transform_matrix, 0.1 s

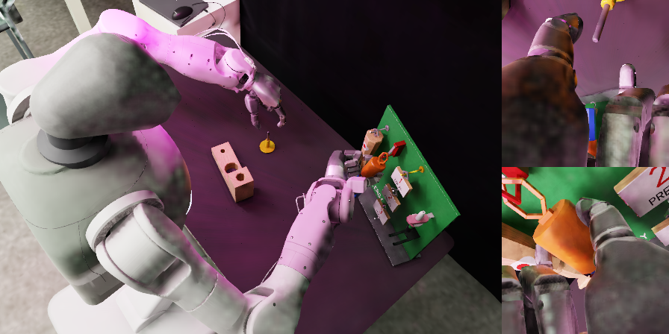R 600 -308 210, 92 -38 -6, -38 -92 4, 41, tips -52 -71 200, -49 -124 200, -26 -78 97, -6 -81 91, 13 -87 80. L 529 37 103, -13 -22 -97, 86 -51 0, 54, tips -56 67 195, -56 132 196, -28 80 95, -8 83 91, 11 89 81. Camera -20 -527 1156, 33 39 -86, 77 -64 0
right matrix: 0.076 -0.379 0.922 0.600 0.015 -0.924 -0.382 -0.308 0.997 0.043 -0.065 0.210; gripper: 0.041; thumb: -0.052 -0.071 0.200; index: -0.049 -0.124 0.200; middle: -0.026 -0.078 0.097; ring: -0.006 -0.081 0.091; little: 0.013 -0.087 0.080
left matrix: 0.492 0.861 -0.129 0.529 0.833 -0.509 -0.219 0.037 -0.254 0.000 -0.967 0.103; gripper: 0.054; thumb: -0.056 0.067 0.195; index: -0.056 0.132 0.196; middle: -0.028 0.080 0.095; ring: -0.008 0.083 0.091; little: 0.011 0.089 0.081

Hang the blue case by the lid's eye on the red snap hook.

right matrix: 0.032 -0.382 0.924 0.602 0.030 -0.924 -0.382 -0.309 0.999 0.040 -0.018 0.208; gripper: 0.000
left matrix: 0.493 0.861 -0.129 0.529 0.832 -0.509 -0.219 0.037 -0.254 0.001 -0.967 0.103; gripper: 0.056
